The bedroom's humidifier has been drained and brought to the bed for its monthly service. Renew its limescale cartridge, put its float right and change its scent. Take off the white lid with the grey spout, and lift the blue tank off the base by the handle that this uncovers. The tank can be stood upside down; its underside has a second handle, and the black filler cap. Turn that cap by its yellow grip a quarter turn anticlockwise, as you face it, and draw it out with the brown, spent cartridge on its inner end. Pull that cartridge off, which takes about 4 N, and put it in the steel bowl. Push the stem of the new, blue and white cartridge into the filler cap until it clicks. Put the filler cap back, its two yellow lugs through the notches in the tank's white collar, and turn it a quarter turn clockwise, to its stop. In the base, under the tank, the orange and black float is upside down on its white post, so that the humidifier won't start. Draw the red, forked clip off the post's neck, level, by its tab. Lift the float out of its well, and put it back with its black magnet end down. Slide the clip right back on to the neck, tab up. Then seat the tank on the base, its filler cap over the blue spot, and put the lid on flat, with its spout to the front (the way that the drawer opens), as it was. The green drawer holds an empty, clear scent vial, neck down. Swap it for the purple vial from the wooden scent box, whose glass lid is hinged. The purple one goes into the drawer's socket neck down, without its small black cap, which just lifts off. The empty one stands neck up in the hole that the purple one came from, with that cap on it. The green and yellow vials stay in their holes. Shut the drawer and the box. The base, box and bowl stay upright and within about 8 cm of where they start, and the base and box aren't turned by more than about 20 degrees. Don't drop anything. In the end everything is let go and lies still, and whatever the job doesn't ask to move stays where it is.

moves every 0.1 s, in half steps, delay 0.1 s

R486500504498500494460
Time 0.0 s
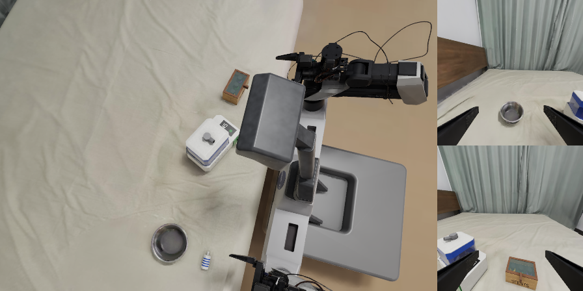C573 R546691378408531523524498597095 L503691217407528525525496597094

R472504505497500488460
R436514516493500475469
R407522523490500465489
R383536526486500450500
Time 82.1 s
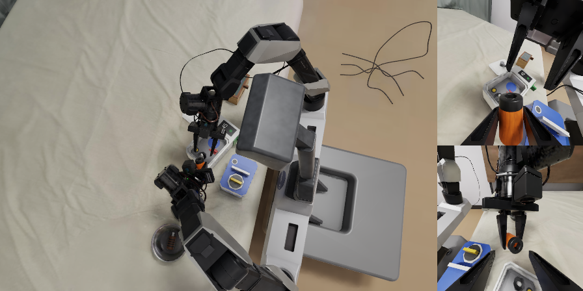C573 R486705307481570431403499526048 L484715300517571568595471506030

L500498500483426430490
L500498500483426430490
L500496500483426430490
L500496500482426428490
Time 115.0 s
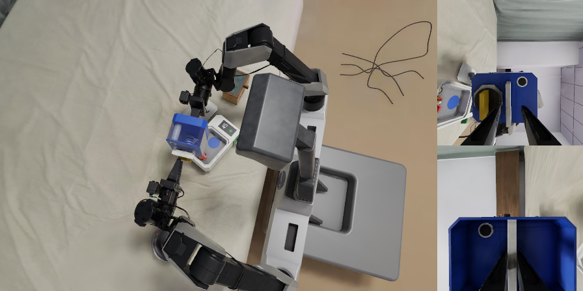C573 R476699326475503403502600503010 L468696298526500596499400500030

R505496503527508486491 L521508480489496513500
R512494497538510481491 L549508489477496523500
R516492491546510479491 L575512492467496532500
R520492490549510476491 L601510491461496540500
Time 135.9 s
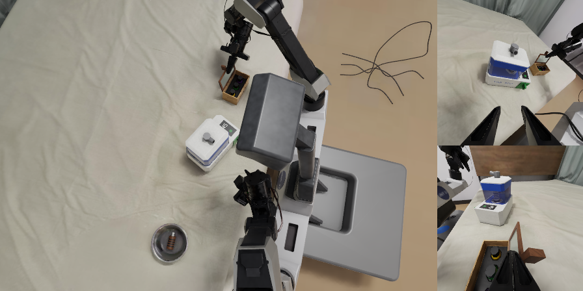C573 R508731400466564431410500544000 L519712290477575562563463569030

R515496494
R532492489502500501500
R539492489503514495526
R532490495504528493526
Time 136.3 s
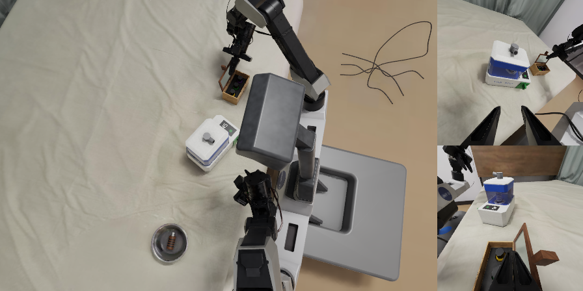C573 R512731399466564431411501545004 L519712290477575562563463569030

R528494503508550483518
R525498510512566476500
R525496508516570477500
R524494506517570479500
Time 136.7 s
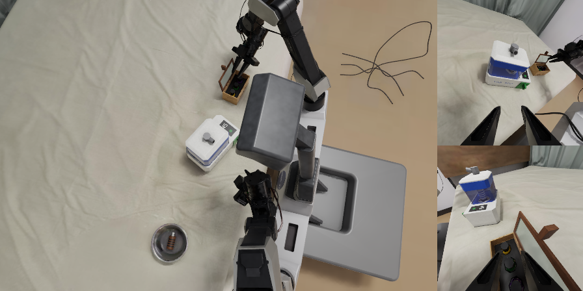C573 R517732400453573450436511576026 L519712290477575562563463569030

R526494505515572477500
R524494506515574477500
R524496504515572477500
R523496502515570477500
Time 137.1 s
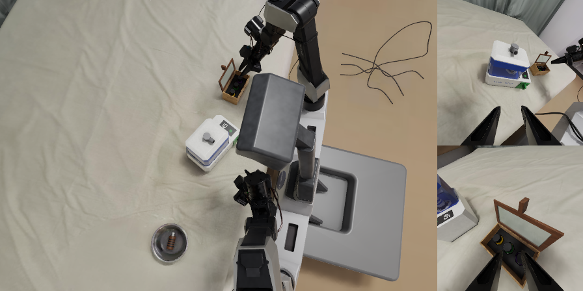C573 R522733402450584481482512598026 L519712290477575562563463569030

R519502503513566478500
R515506500509558481500
R502530501506540484500
R494552502503526489500
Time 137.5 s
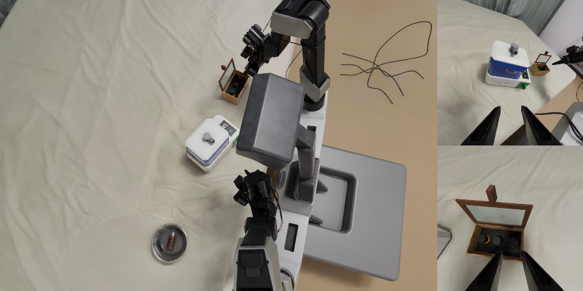C573 R527734404463592511534503594026 L519712290477575562563463569030

R492554500500512492500
R497544497496504493500
R499522498
R500508500
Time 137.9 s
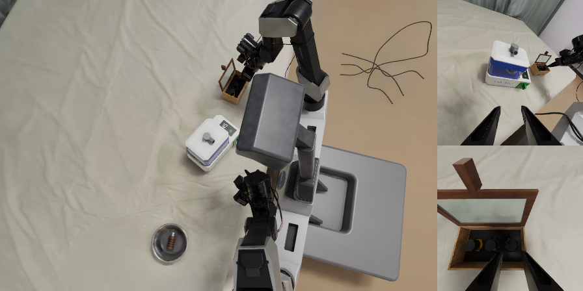C573 R525742405469594516545500589026 L519712290477575562563463569030

hold
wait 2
R491512505502498501500
R483520507
R485534506
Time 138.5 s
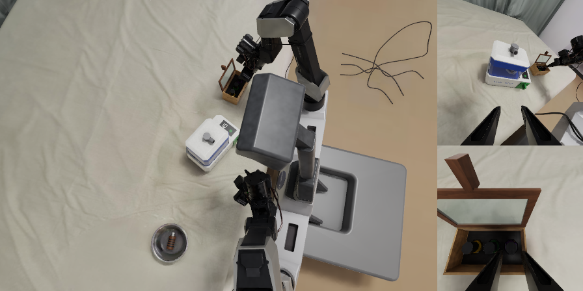C573 R524743405469594516545499589026 L519712290477575562563463569030

R487540506
R492534502
R498526501
R500512500
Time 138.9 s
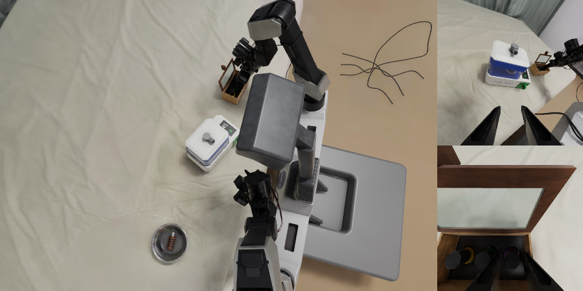C573 R522749406469594516545499589026 L519712290477575562563463569030

R498504501
hold
hold
hold
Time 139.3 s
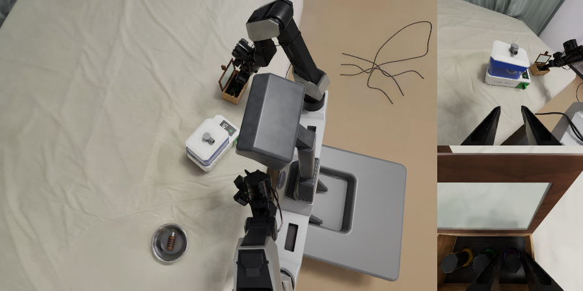C573 R521750406469594516544499590026 L519712290477575562563463569030

R502500499500500500484
R500500500500500500484
R502502499500500500491
R502500499500500500492
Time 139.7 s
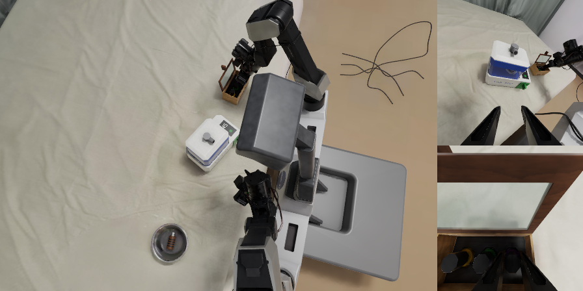C573 R521750406469594516545499590019 L519712290477575562563463569030

R502500499500500500492
hold
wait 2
R500486500
R501472502
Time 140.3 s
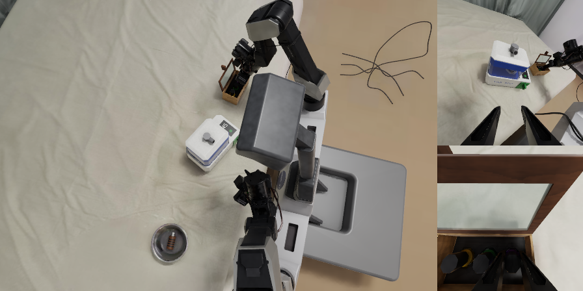C573 R521750406469594516544499590019 L519712290477575562563463569030

R499456504
R498446507
R501452518
R504460530
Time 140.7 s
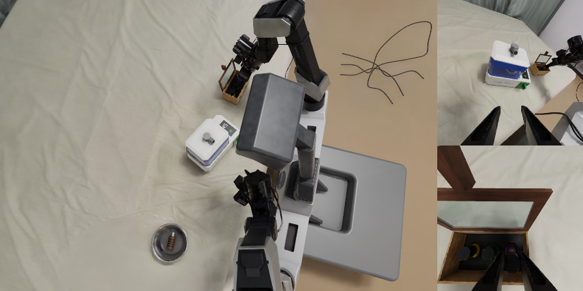C573 R523744406470594515544500590019 L519712290477575562563463569030

R518480551
R531498566
R534536565
R534570555
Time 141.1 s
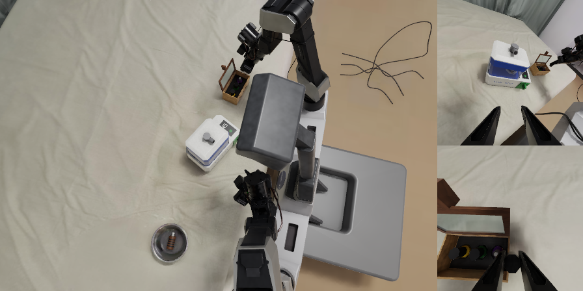C573 R525741415468593516543499590019 L519712290477575562563463569030

R526588528497504497490
R519588507494504493490
R510568497495502495490
R505550495
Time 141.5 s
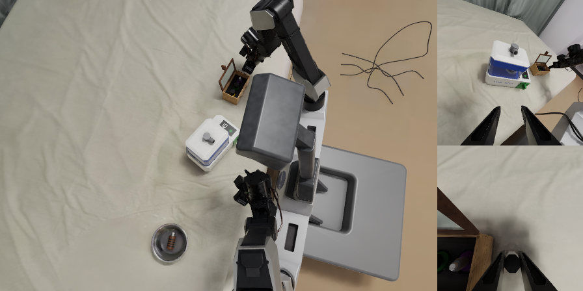C573 R529755421469593517545499589019 L519712290477575562563463569030

R503532495
R503520497
R501510498
hold
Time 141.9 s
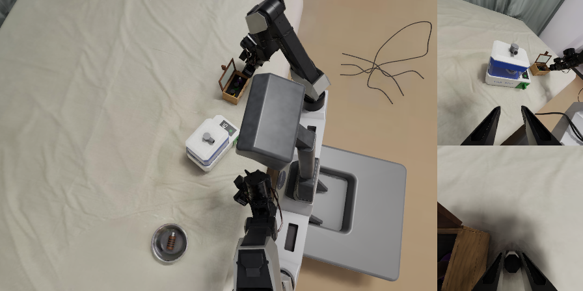C573 R529760421469594516545500589019 L519712290477575562563463569030

hold
hold
R500500500500500500514
R500500500500500500513
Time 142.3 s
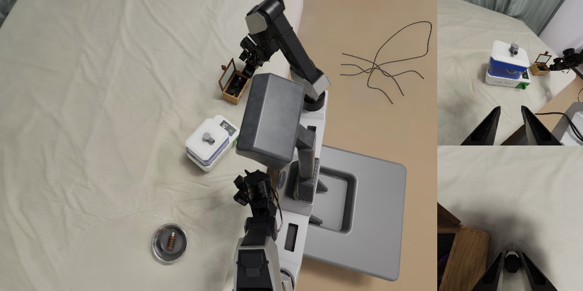C573 R529760420469594516545500589020 L519712290477575562563463569030

R500500500500500500509
hold
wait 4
R499484502
R497466505501498502500
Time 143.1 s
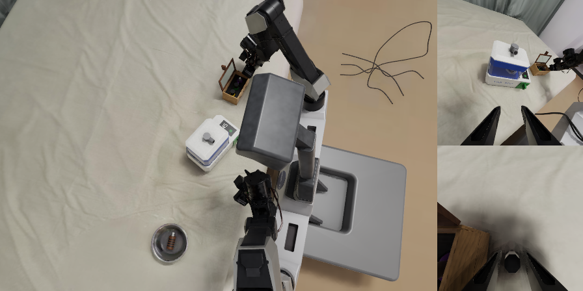C573 R529760420469594516545500589030 L519712290477575562563463569030

R494428508
R494400510
R489390497507500504500
R485394481507502504500
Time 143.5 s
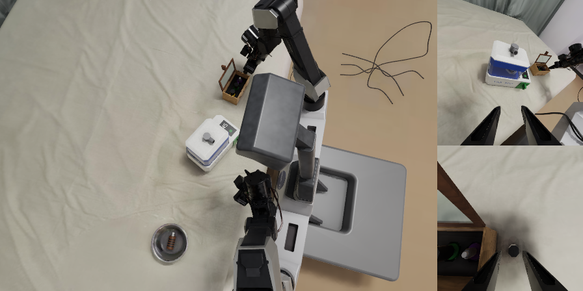C573 R530749419471595514544501590030 L519712290477575562563463569030

R481434453505500505493
R477468432505498505493
R482506428
R484524440498494501500
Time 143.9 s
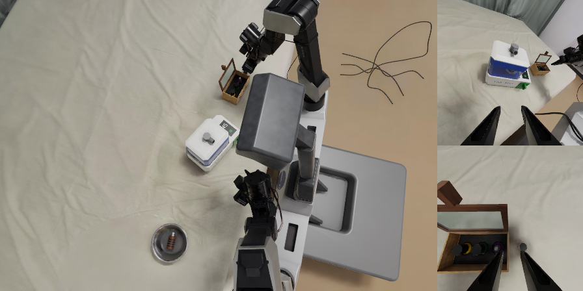C573 R527738412470594518547498588024 L519712290477575562563463569030

R487528468
R494528485
R499516498
R500508500
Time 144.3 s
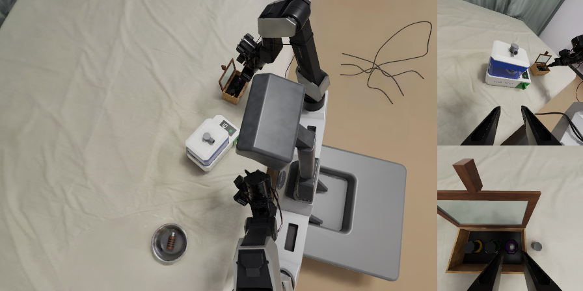C573 R524743405469594516545499589024 L519712290477575562563463569030

hold
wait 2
R496512501
R495526504500502500500
R493538504
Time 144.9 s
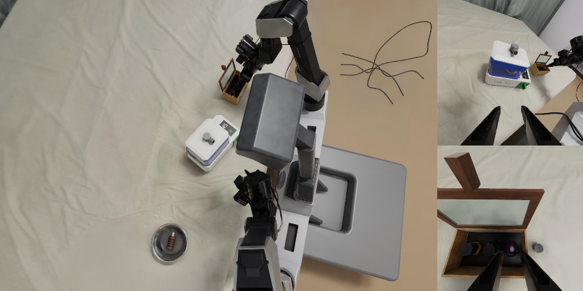C573 R524744405468593517545499589024 L519712290477575562563463569030

R489542505
R491534505
R493524504
R498512501500500500495
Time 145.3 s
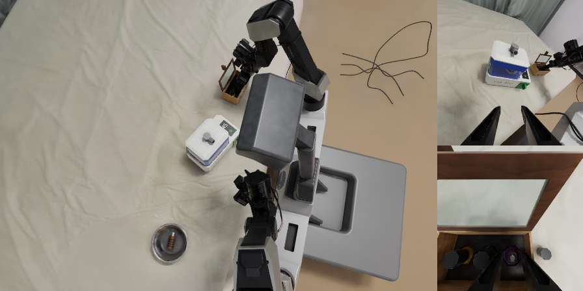C573 R522750406469594516545499589024 L519712290477575562563463569030

R498504501501500502495
hold
hold
hold
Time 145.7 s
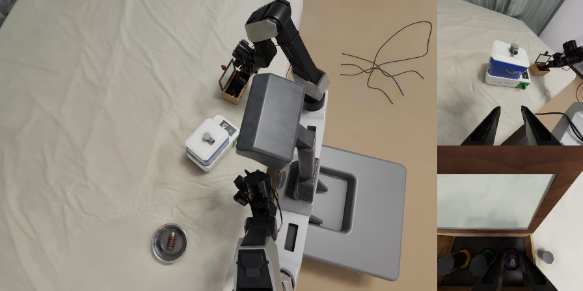C573 R521751406468593517545499589019 L519712290477575562563463569030

hold
R502502499500502500487
R500502500500500500487
R500500500499500498494
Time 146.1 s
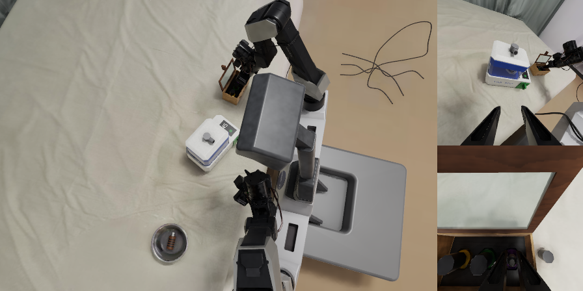C573 R521751406468593517546500589012 L519712290477575562563463569030

R500500500499500498495
R502500499500500500495
hold
hold
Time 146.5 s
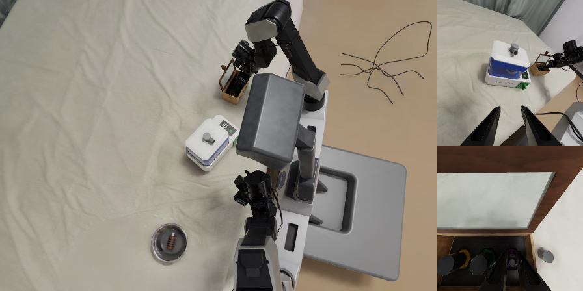C573 R521751406468593517546500589012 L519712290477575562563463569030

R500484500
R501468502
R499448504
R495436505
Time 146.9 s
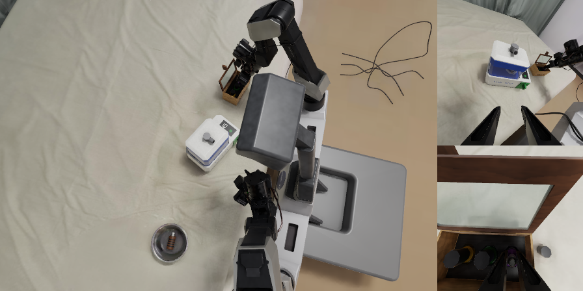C573 R523750406470594516546500589012 L519712290477575562563463569030

R493424506
R491418507
R484430494504500505490
R479444483504500505490
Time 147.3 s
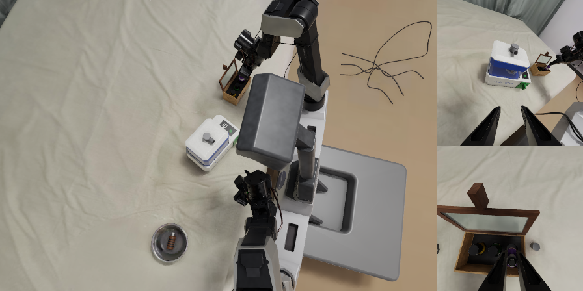C573 R523737405471594515546500589012 L519712290477575562563463569030

R467468455
R459484434
R449494404
R445500389
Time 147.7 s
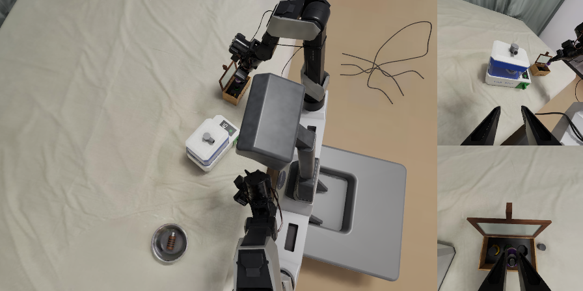C573 R519732399470594518548499588012 L519712290477575562563463569030

R446500394498492501490 L504506515494500500500
R456502408498492501490 L507514531488500501500
R466508435498494501490 L515530569476502502500
R474518451 L522548596466504503500
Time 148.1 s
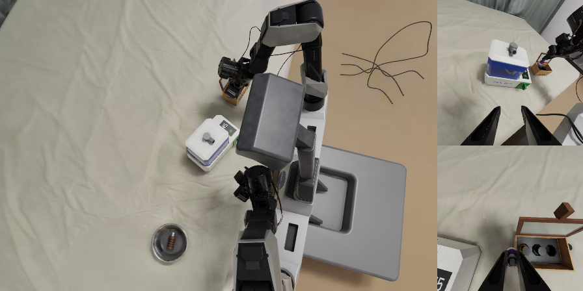C573 R509731379469594517547499588012 L519713294476578557562467571030

R489542476 L527560621457504503500
R499562490 L532570624453504503500
R510578497 L524584618457504503500
R510584499 L516596612460502505500
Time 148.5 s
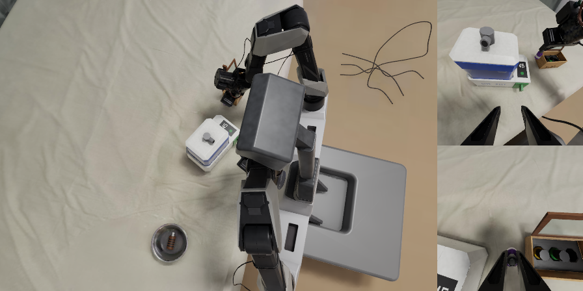C573 R505739375467593516546501589012 L522720315475590537564487576030

R507570502 L505604579469502502500
R509554504 L500606554479504500500
R505532503 L494586522487502499500
R503520503 L493560506492500500500
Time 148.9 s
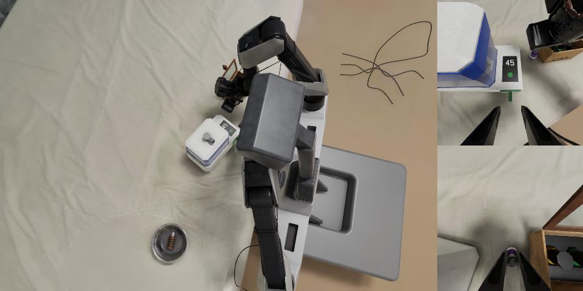C573 R506751374469594516546500589012 L523735329474594523565499576030

R501510504 L496528501
R501504504 L497506503
hold
hold
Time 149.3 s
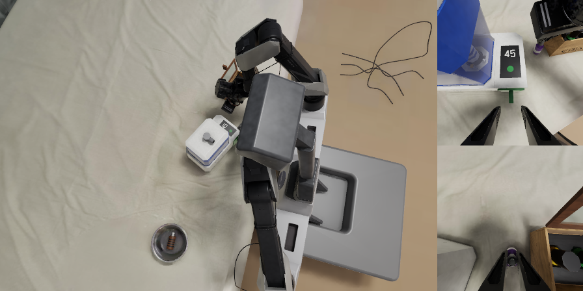C573 R507752374469594516546500589012 L523741329474595520565502576030

hold
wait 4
R498500501500500500518 L497514503
R500500500500500500518 L491528505
R500500500500500500514 L488538508
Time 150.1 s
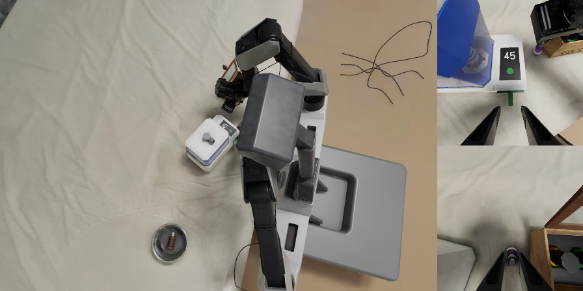C573 R507752375469594516546500589020 L522741331474594522565501576030

L486546510500500500500
R496480499 L492540508
R493458498501500502500 L495528504
R489430499 L500516500498500499485
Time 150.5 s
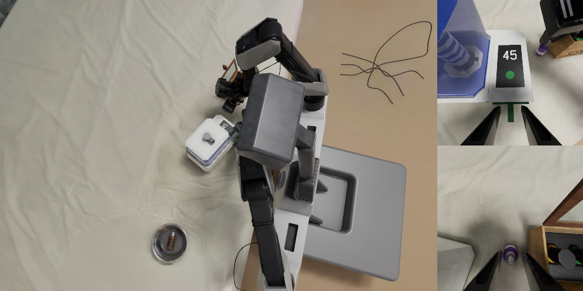C573 R508751375471594516546499589028 L519747333474594522565500576030

R489416497500500506500 L502508499499500498485
R491430496 L501504498500500500477
R489448497500500506500 L501502498500500500484
R495474497 L502502499499500498494
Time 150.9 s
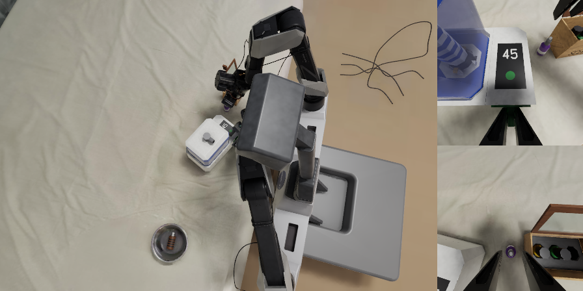C573 R507739375469594516546500589028 L519748333474594522565500576008

R497488497 L504502499499500498494
R499496496 L514500490500500500494
L526496480
L535498470
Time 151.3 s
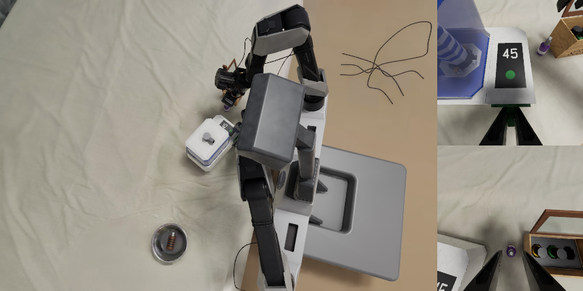C573 R506737375469594516546500589028 L520748332474594523565500576008

L542498466
L544498463
L544500463
L535500470
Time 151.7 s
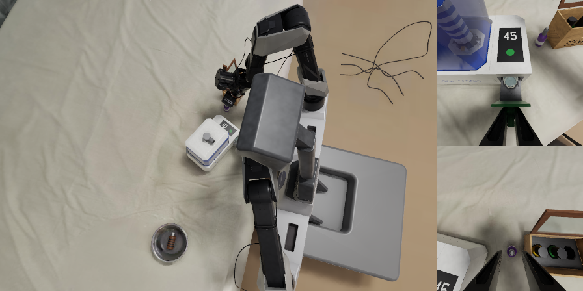C573 R506737374468594516546500589028 L526748327474594523565500576008

L525500479
L513500488
L507500494
L505500496
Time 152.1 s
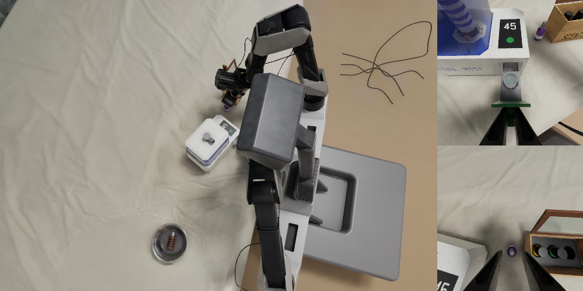C573 R506737374468593516546500589028 L530748323474594523565500576008

L503500497
L503500497
L503500497
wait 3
R504492501492496500500 L500500500500500500520
R506482500484494502500 L500500500500500500520
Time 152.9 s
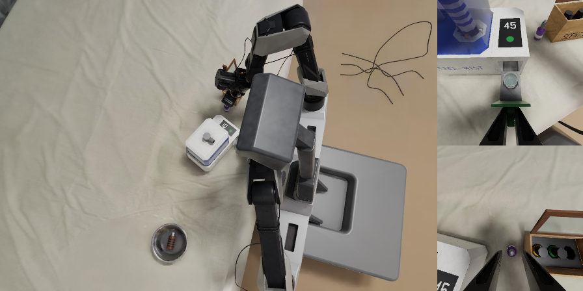C573 R506737374468594515545501589028 L531748323474594522565500576010

R505454503469490508500 L500500500500500500514
R502434501456484514500
R501420510452484515500 L497484503
R501416512452486515500 L495468505
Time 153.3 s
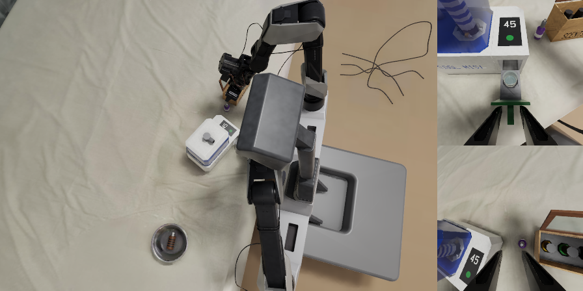C573 R508728371464592486533527591028 L531749322474594522565500576026

R502430514460490513500 L494452510
R504444514468492511500 L493440512
R503468512478496504500 L484454517504500501519
R503484512485500500500 L474474520502502499519
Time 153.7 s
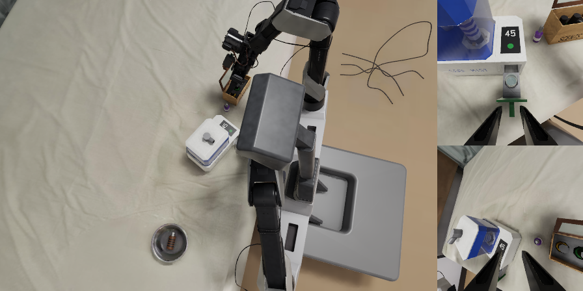C573 R509715371460581457521553582028 L531742322474594521565501576030

R502496508494500500500 L468500525500500500511
R500502506 L460516530
R499502504 L470526521
L482530511
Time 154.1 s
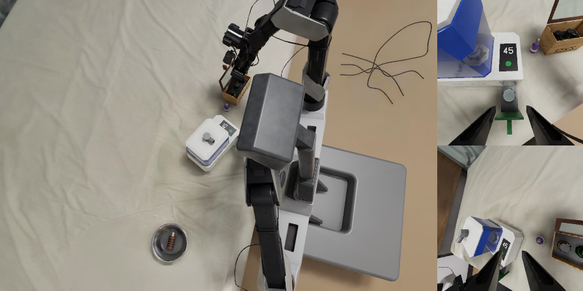C573 R509714372460579454521557580028 L526740328474594523566500576044

L493518506
L495508504
L497502503
L497500503
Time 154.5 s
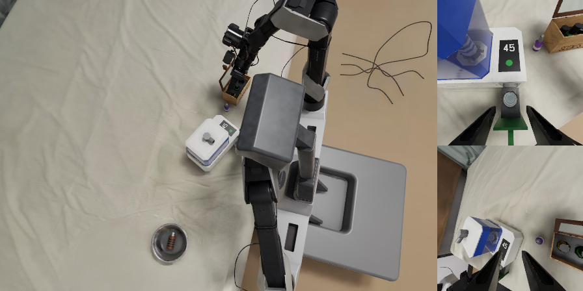C573 R509714372460579454521557580028 L525743328475594521566501575044

L497500503
L497500503
L497500503
hold
hold
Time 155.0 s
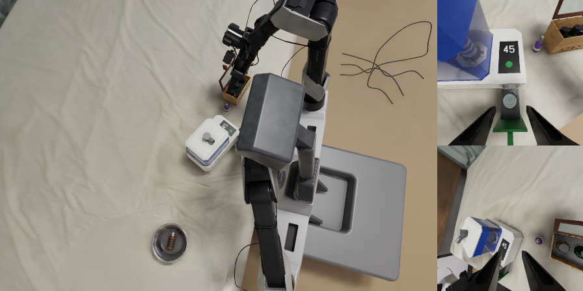C573 R509714372460579454521557580028 L524743329474594522565500576044

hold
L494512502
L489522505
L487536506
L487542506
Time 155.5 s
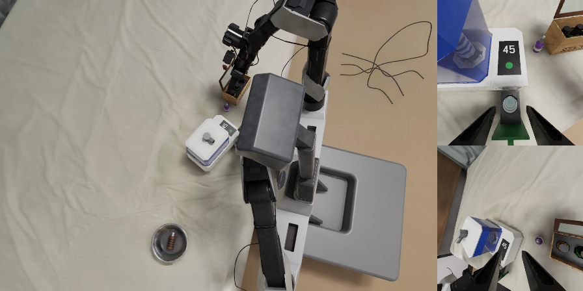C573 R509714372460579454521557580028 L523745330474594522566500576044

L491534505
L494524502
L499510502502500499486
L501502502502500499486
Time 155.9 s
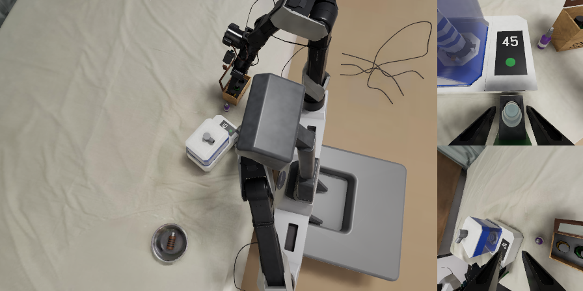C573 R509714372460579454521557580028 L521751331474594522565500576042

L500500500500500500492
hold
hold
hold
L499500498500500500482
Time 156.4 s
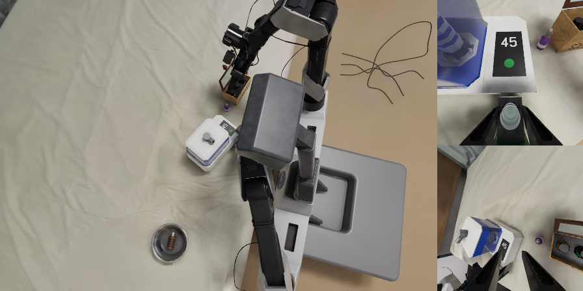C573 R509714372460579454521557580028 L521751331474594522565500576031

L499500498500500500482
L500498500500500500490
L500500500500500500491
L500500500500500500491
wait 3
L502480499
L502460499501498502490
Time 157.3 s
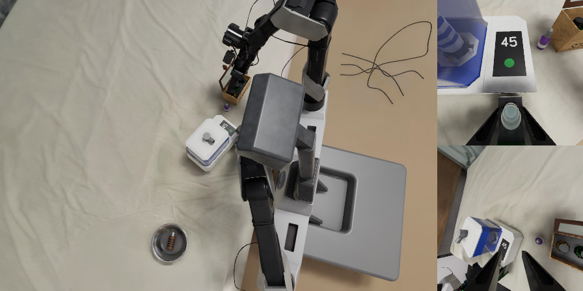C573 R509714372460579454521557580028 L522751331475594522565500576024

L502442501
L502430499
L501402502
L500378506
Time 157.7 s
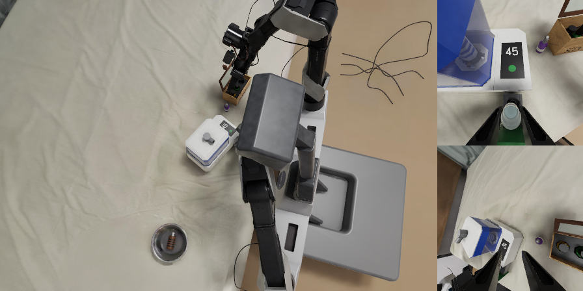C573 R509714372460579454521557580028 L522744329474595520565502576024

L498356509512498497490
L496350507516496491490
L479366498532484479490
L461384494547474466490
